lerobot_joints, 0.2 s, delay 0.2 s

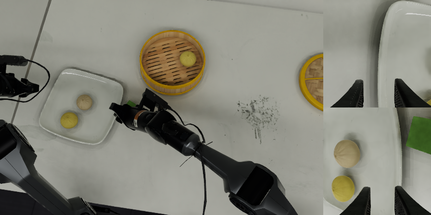R joints 58 135 -116 3 33 73, 311 244 97, 30 60 -74, -14 -74 -66, 20. L joints 48 121 -93 -36 72 66, 360 535 94, 40 -37 -84, -13 -93 35, 25. Camera 5 78 1024, 35 5 -94, 14 -99 0
{"right_j1.pos": 58.0, "right_j2.pos": 135.4, "right_j3.pos": -116.2, "right_j4.pos": 2.9, "right_j5.pos": 32.6, "right_j6.pos": 72.6, "right_grip.pos": 20, "left_j1.pos": 48.1, "left_j2.pos": 120.6, "left_j3.pos": -92.9, "left_j4.pos": -36.1, "left_j5.pos": 72.4, "left_j6.pos": 65.6, "left_grip.pos": 25}

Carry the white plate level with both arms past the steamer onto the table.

{"right_j1.pos": 58.0, "right_j2.pos": 135.1, "right_j3.pos": -115.9, "right_j4.pos": 2.8, "right_j5.pos": 32.6, "right_j6.pos": 72.6, "right_grip.pos": 21, "left_j1.pos": 48.3, "left_j2.pos": 120.2, "left_j3.pos": -93.2, "left_j4.pos": -36.0, "left_j5.pos": 72.3, "left_j6.pos": 65.5, "left_grip.pos": 26}
